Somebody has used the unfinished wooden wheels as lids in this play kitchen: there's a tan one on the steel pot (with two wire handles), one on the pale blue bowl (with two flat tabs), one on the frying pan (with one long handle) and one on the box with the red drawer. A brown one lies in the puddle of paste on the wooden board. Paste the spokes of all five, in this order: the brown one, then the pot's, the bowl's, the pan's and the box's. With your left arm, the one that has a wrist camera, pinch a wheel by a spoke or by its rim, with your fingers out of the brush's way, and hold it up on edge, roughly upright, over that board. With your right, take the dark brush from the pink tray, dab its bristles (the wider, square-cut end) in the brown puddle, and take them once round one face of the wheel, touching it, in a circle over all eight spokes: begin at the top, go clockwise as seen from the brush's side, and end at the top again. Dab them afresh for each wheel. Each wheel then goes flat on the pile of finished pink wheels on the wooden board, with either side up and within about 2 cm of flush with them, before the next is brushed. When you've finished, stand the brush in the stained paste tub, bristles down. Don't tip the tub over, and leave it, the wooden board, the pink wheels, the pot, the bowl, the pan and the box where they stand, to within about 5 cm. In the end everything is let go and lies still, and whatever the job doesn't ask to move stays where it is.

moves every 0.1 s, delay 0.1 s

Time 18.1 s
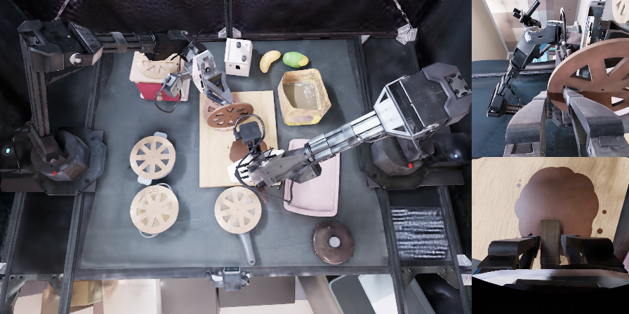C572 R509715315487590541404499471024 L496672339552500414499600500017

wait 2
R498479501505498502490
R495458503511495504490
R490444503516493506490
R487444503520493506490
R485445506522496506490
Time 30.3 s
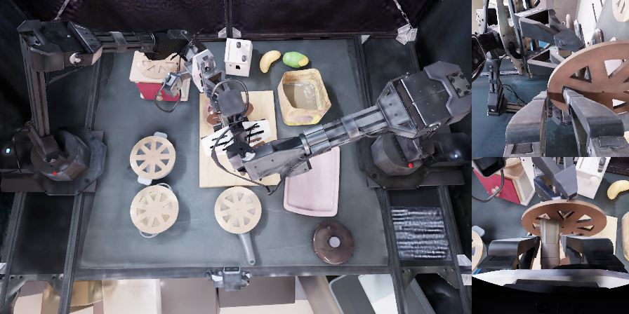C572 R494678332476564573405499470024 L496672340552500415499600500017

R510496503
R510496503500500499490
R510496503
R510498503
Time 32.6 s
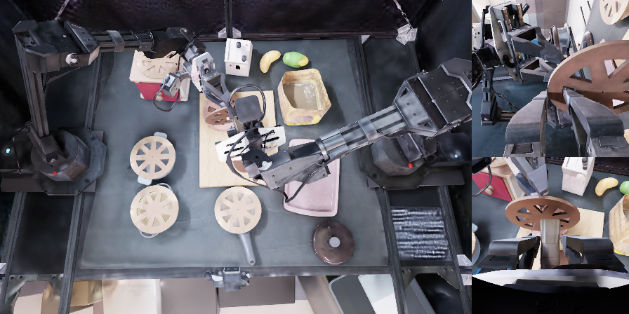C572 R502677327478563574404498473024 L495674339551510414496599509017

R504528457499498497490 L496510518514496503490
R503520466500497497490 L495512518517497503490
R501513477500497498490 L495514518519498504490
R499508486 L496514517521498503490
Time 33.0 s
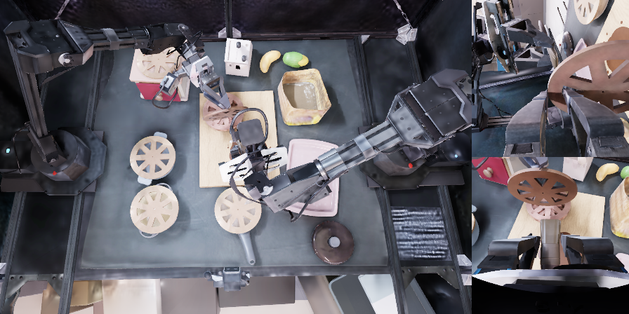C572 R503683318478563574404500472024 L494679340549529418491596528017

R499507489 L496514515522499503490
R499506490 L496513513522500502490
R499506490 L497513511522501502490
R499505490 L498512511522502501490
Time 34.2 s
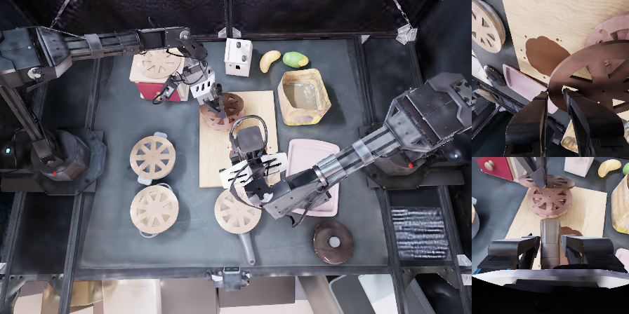C572 R503684316478564574404501471024 L490693343533584457495547588017

L495518510520506500490
L495519510520507500490
L495519510520508500490
L494522510519509501490
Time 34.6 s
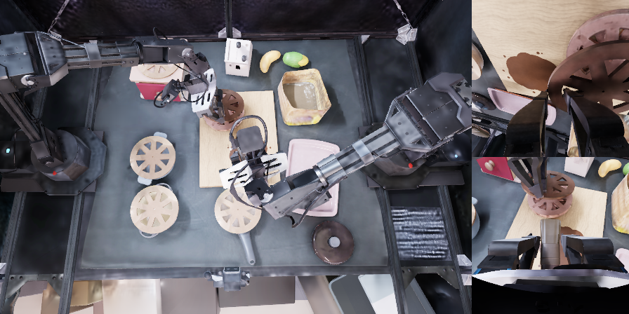C572 R503684316478564574404501471024 L490698343528592474505525597017

L495523510519510501490
L496516510513506500490
L496517509507503500490
L497516510504501500490
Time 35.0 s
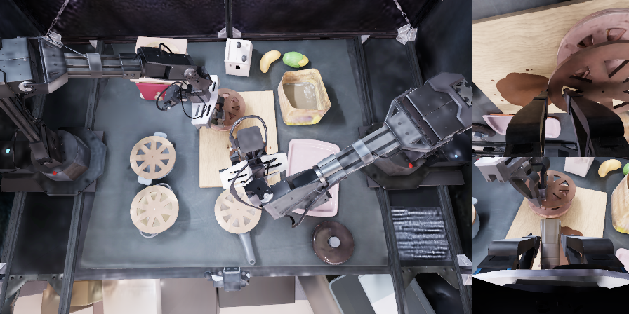C572 R503684316478564574404501471024 L489703343526596486514510598017

L496518511503500501490
L496519510503500502490
L496519509502501502490
L496518508
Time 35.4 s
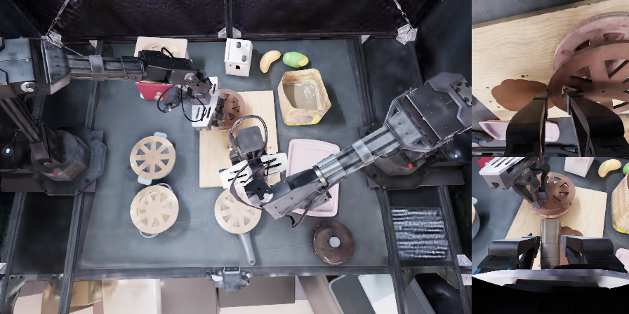C572 R503684316478564574404501471024 L489706344526596489515508599017

L496517508502501501490
L495518508
L496515507
L495512508
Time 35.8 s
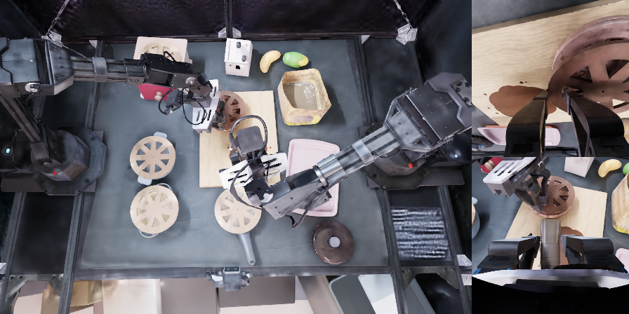C572 R503684316478564574404501471024 L490709344526596490516506599017

L495510508
L495509508
L495509508
L496509509
L497507507
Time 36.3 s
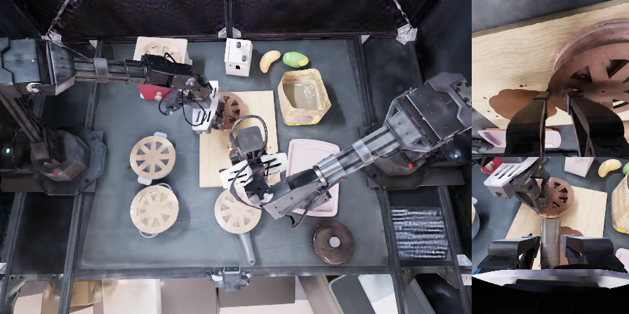C572 R503684316478564574404501471024 L489710344525596490517506598017

L497505507
L498502506
L499500504
hold
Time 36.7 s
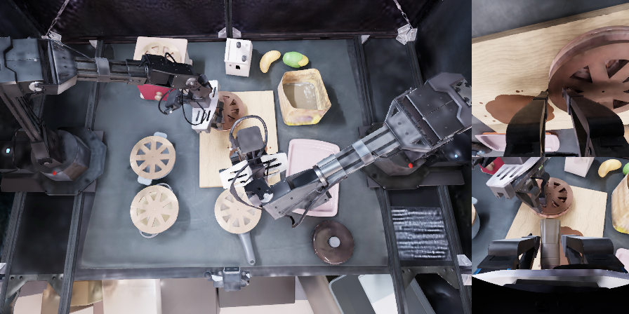C572 R503684316478564574404501471024 L488711345525596490516506599017

hold
hold
hold
L500502499500500501514
L500502498500500500508
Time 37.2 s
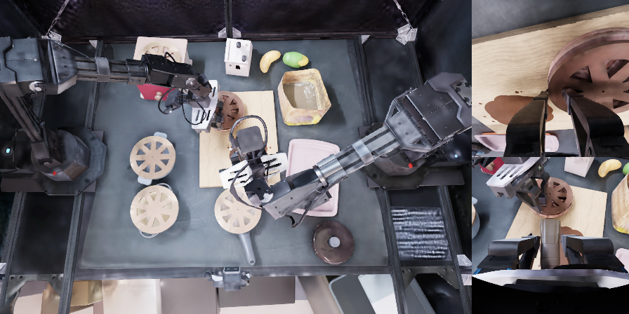C572 R503684316478564574404501471024 L488712345525596490516506599018

L500502498500500500506
L500501498
L501498498
L500496498
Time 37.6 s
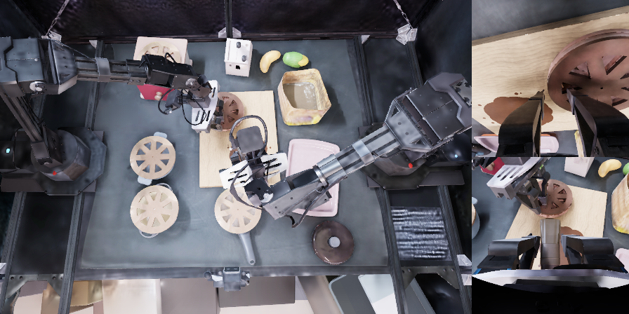C572 R503684316478564574404501471024 L488712346525596490516506599025

L500481496501501498500
L499467495502502496500
L489459482502507495500
L478460470502511495500
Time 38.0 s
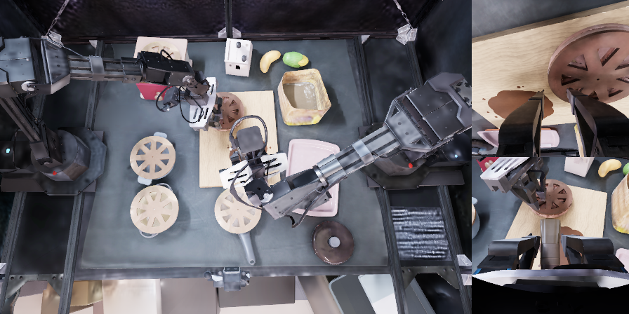C572 R503684316478564574404501471024 L486705345527596491518504598025

L473470462502514496500
L472481462502515497500
L473487464501514498500
L473490465501514499500
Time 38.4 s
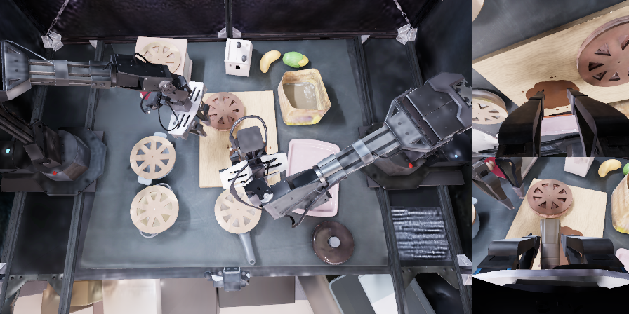C572 R503684316478564574404501471024 L477697333528595489534500594025

L473491465501515499500
L475493467501515499500
L474495467501516499500
L473496466501517499500
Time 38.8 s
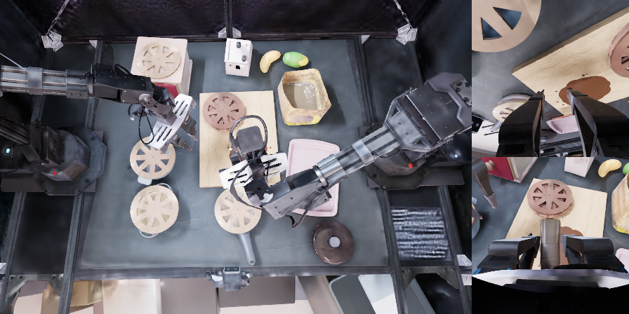C572 R503684316478564574404501471024 L467695320527595486553498585025

L477496470501515500500
L477497470501515500500
L474498469501517499500
L478498474501515499500
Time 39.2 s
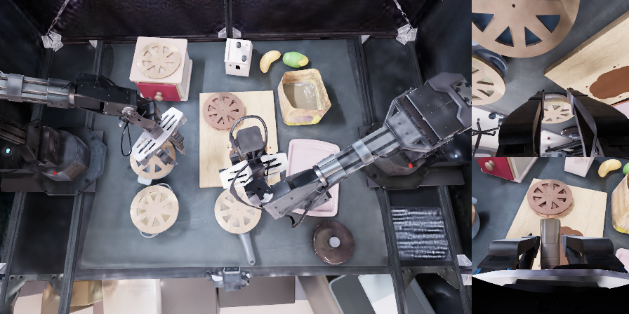C572 R503684316478564574404501471024 L460694312525595483566497575025

L478498473501515499500
L475500470501517499500
L480500474501514499500
L479500474501515500500
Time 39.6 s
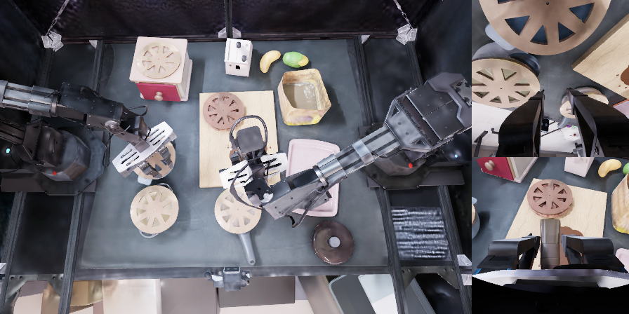C572 R503684316478564574404501471024 L453693302523595480578494562025

L476501472501518500500
L480501477500515500500
L479501475500515500500
L476502472501517500500
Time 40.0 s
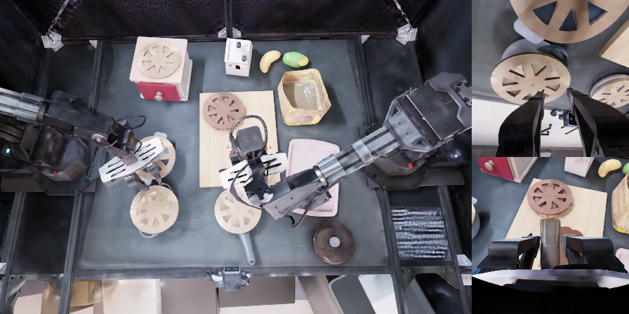C572 R503684316478564574404501471024 L447693295520595477588493548025

L480503477501514500500
L480504478501514501500
L481506479501514502500
L480506477501515502500
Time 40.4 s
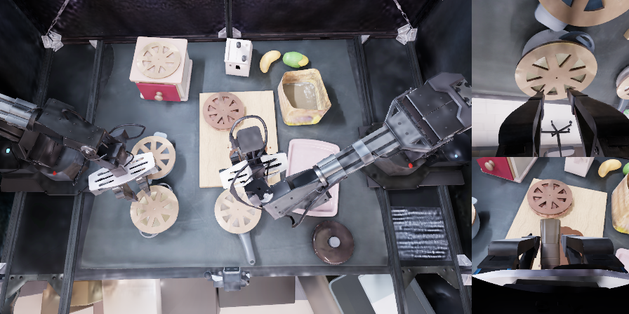C572 R503684316478564574404501471024 L440694286515596475595493532025

L484511483501511502500
L489514489501507503500
L493515492501504503500
L494514493501503502500
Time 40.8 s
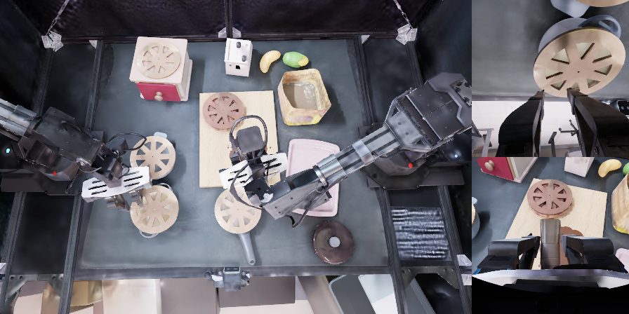C572 R503684316478564574404501471024 L437697282511596474597495522025

L494512493501503502500
L495511494501503502500
L495511495501503502500
L495510495501503502500
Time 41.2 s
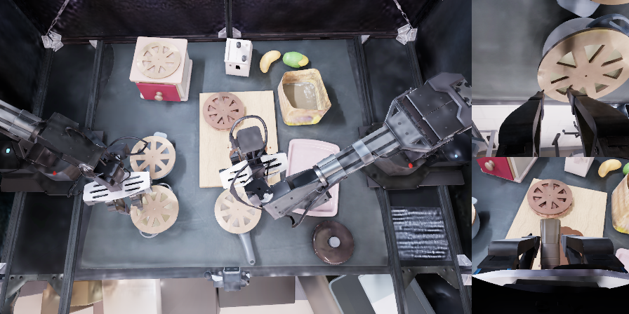C572 R503684316478564574404501471024 L436700281510596475598495520025

L495509495501502502500
L496507496
L496505497
L498504497
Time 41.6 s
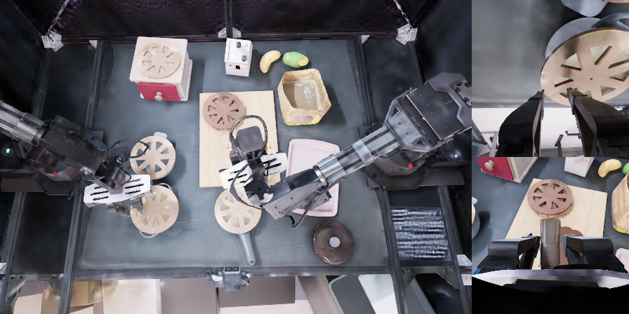C572 R503684316478564574404501471024 L435702280509596475598496519025

L497504498
L497503498
L497503498
L498502498
L499501499
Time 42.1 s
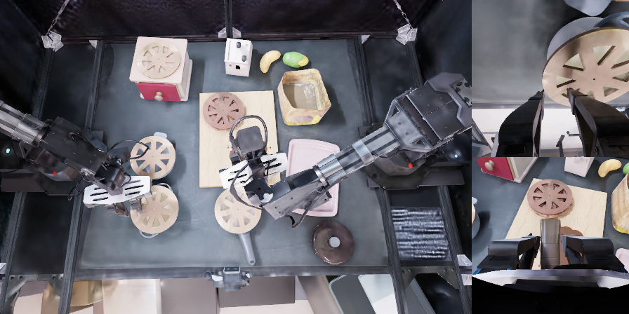C572 R503684316478564574404501471024 L435703279508597475598497518025

hold
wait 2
L499501499498500500500
L498502500497500501500
L498502501
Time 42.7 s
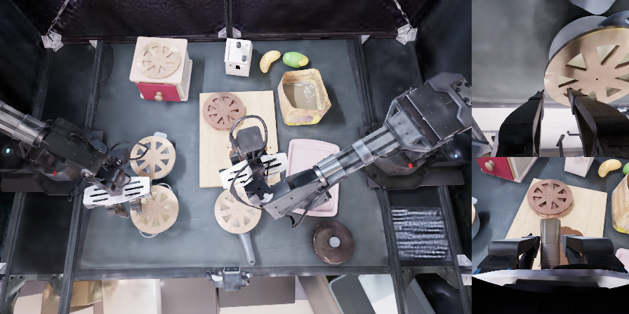C572 R503684316478564574404501471024 L434703279507596473598498518025

L500501503
L501501503
L502500503
L502500503
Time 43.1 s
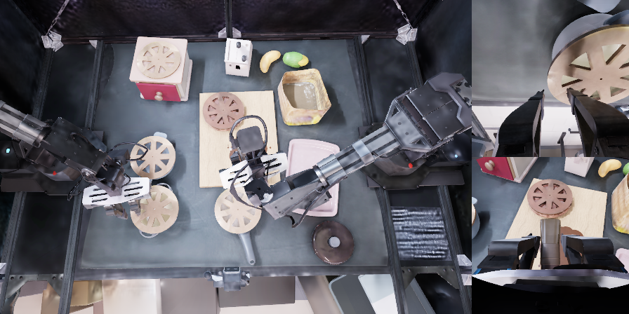C572 R503684316478564574404501471024 L434703278506596473598498518025

L502500503
L501501502
hold
hold
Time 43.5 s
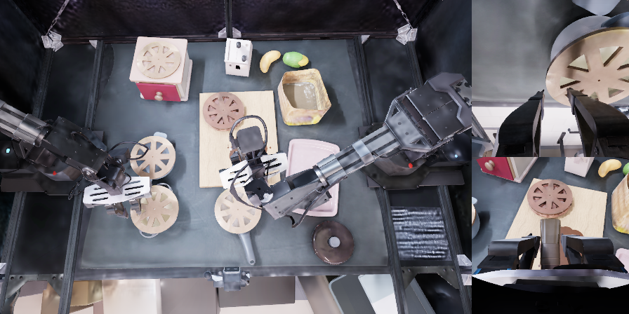C572 R503684316478564574404501471024 L434703279507596473598498518025

hold
L499503501500500501500
L499505502501500502500
L499506502
L499506501501499502500
L499505501
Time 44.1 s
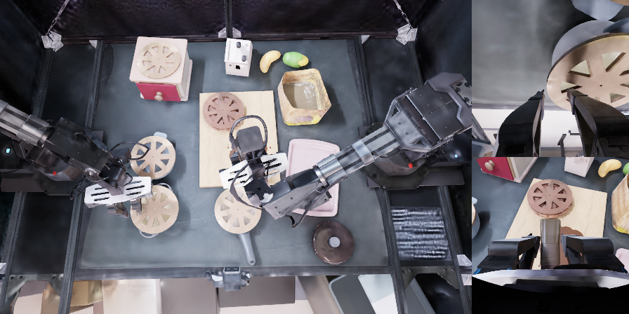C572 R503684316478564574404501471024 L434705280505596474598500518025

L499503501
hold
hold
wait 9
L500500499500500501475
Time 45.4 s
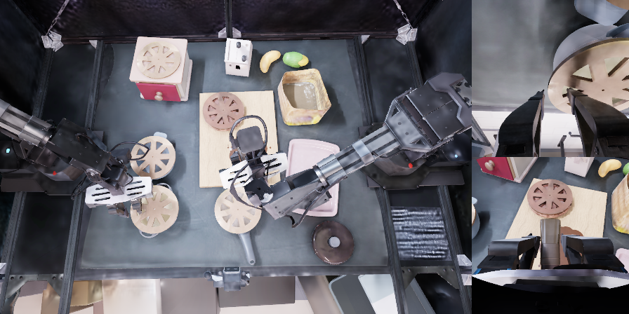C572 R503684316478564574404501471024 L433706280504596474598501518025

L500500500500500501475
L501499499500500500486
L501499499500500500486
L501499499500500500486
L501488500
L502477501499499499490
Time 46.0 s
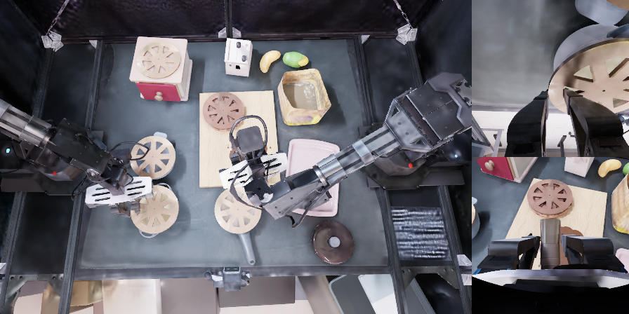C572 R503684316478564574404501471024 L433705280503597474598502519016

L508469504495493497490
L513466507492487496490
L518468511491483497490
L520471512490481499490
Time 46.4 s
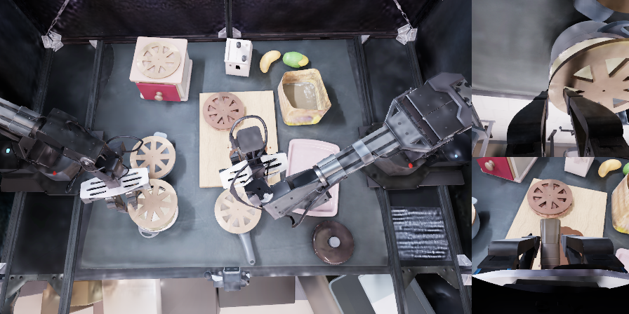C572 R503684316478564574404501471024 L435696283508595468595503531016

L522475513490480501490
L522478514490480502490
L522481513490481503490
L522482514490480504490
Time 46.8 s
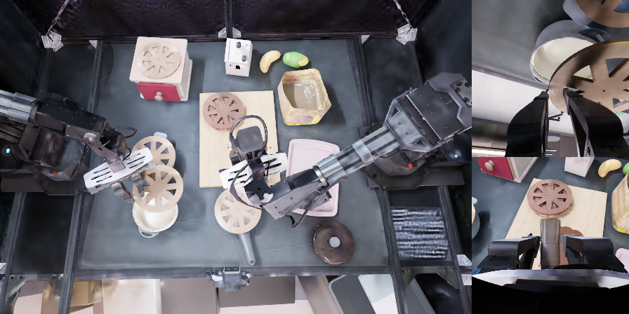C572 R503684316478564574404501471024 L441690288513591460584511552016

L521484514490481505490
L521486514490482506490
L522487514489482506490
L522487514488482506490
